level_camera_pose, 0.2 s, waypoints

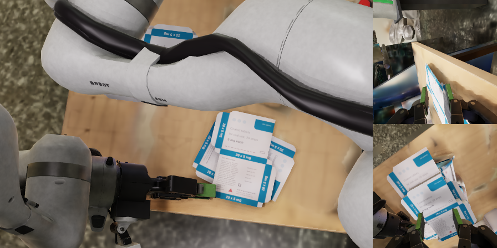R -267 963 372, 0 100 -1, 55 0 83, 52. L -154 1158 156, 89 45 -4, -45 89 2, 33. Camera 1198, -16 96 23, 99 16 0
R433741343500600499555500583052 L462790289589545496455589502033

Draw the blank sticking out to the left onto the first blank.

R433741343500600500555500583052 L453787291591542499458591502040
